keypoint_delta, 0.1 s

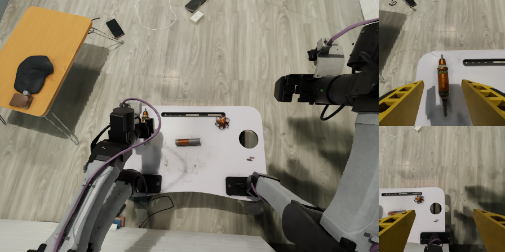R 289 415 210, 3 88 47, 100 -2 -2, 94. L -206 633 187, -1 79 61, 100 1 1, 66. Camera 717, -2 97 26, 100 2 0

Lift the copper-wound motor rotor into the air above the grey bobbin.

L503510499501491512492491507
